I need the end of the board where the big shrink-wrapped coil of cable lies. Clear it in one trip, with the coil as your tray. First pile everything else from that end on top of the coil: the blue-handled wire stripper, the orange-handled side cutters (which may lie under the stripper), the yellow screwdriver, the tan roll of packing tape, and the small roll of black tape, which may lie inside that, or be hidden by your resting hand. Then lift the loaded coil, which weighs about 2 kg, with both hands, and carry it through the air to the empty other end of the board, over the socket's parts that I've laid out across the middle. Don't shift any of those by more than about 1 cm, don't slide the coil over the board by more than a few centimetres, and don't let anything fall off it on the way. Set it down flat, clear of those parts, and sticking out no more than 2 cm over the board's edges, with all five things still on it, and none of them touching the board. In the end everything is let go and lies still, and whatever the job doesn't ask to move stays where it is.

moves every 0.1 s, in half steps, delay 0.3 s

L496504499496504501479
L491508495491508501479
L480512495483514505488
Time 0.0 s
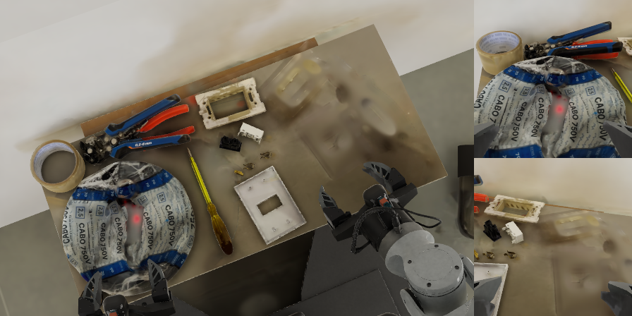C577 R541784310461558571587497550079e597699208 L449785273485559580598496521079e473699158

L473516492476518506500
L469516493475522506500
L469518493473524505500
L468518495472524507500
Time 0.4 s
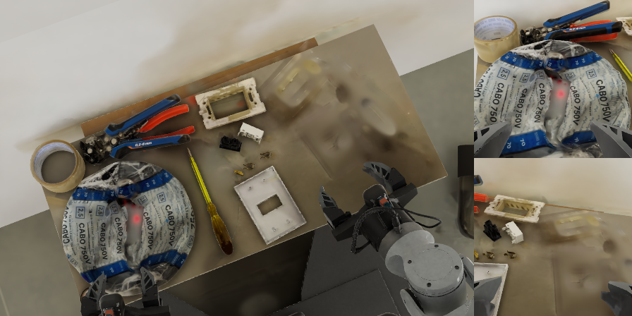C577 R541784310461558571587497550079e597699208 L448788271490567574599499514059e468699159

L468516495474524508500
L470518494475524506500
L470524489472524507500
L469524491472524507500
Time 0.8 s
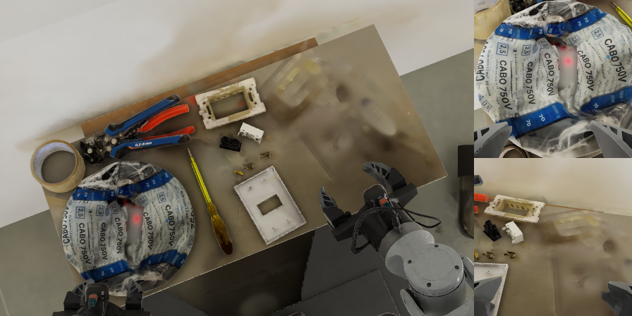C577 R541784310461558571587497550079e597699208 L442793268499581559600503497059e456700162

L471522492473524505500
L469522491472522507500
L473520492475520506500
L482514496484514503500
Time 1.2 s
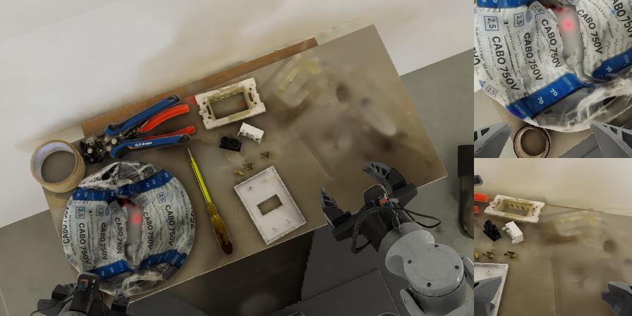C577 R541784310461558571587497550079e597699208 L437798265505591540598504479059e443701168

L482512496486512503500
L485512495486512503500
L485508499488510504500
L488508498490508503500
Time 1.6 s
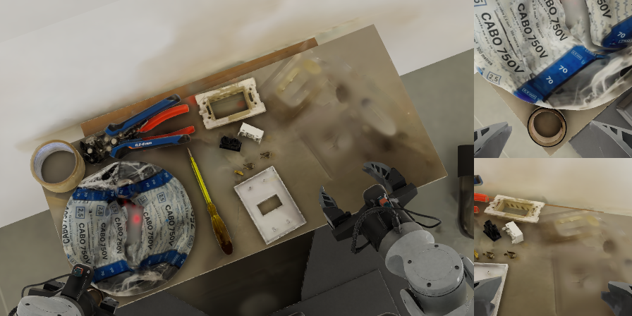C577 R541784310461558571587497550079e597699208 L433801263506597525594502467059e433701176

L491508497493506502500
L492504497495504502500
L492504497493504502500
L491506497493506502500
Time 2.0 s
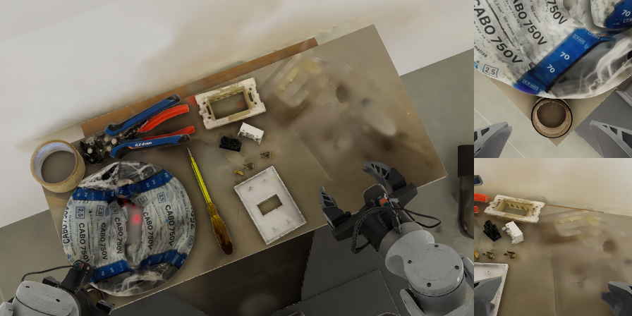C577 R541784310461558571587497550079e597699208 L430803262506598517592501460059e429701181

L488506498493506502500
L494504500
L495500502
hold
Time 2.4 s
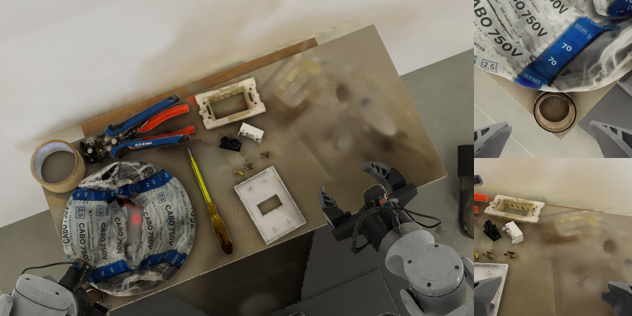C577 R541784310461558571587497550079e597699208 L429804261506599512590500457059e427701184

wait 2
L498504499
L501506498
L503508499
L506510502
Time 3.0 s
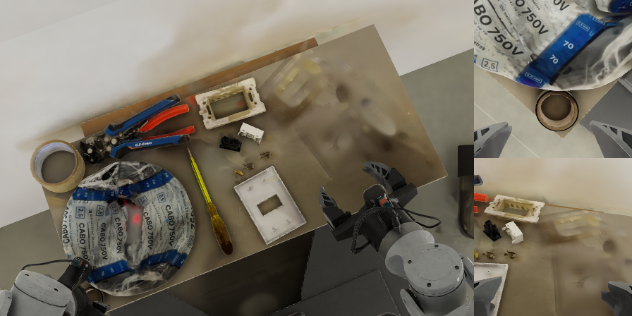C577 R541784310461558571587497550079e597699208 L429805261505599511590500456059e426701185

L504512499
L504508501
L502508501
L504510501
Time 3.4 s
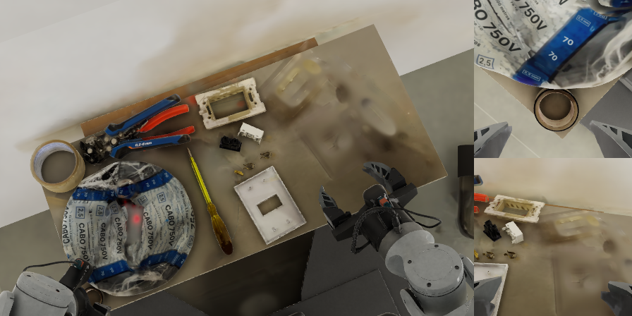C577 R541784310461558571587497550079e597699208 L429806260505599510590500456059e427702185

L504510501
L504506501
L504508501
L504510501
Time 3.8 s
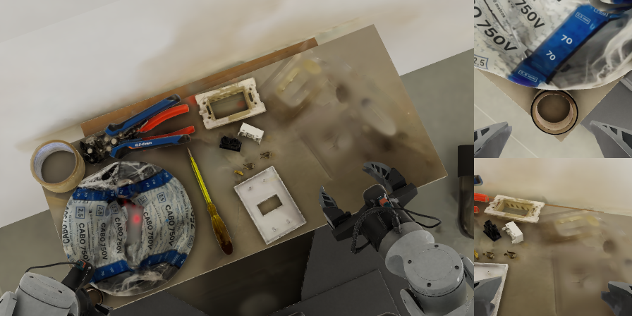C577 R541784310461558571587497550079e597699208 L429808260505599510590500456059e428702185

L504512501
L501506503
L502508501
L503510503
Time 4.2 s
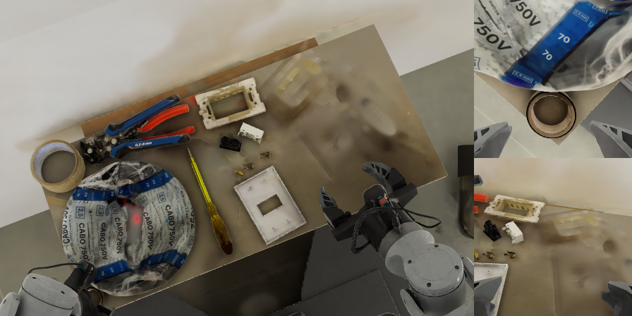C577 R541784310461558571587497550079e597699208 L430810260505599510590500456059e428703186

L504512501
L503508503
L501508503
L502510505
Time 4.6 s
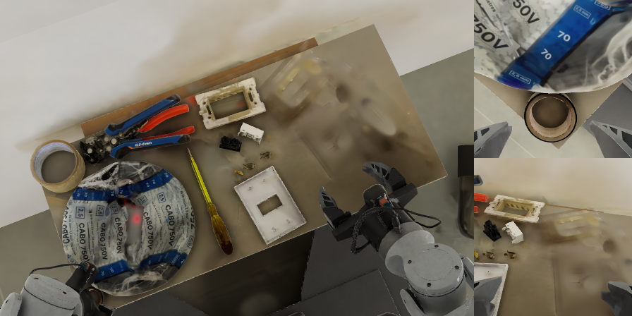C577 R541784310461558571587497550079e597699208 L430812260505599510590500456059e429704186

L501510503
L501508503
L501508503
L502510505
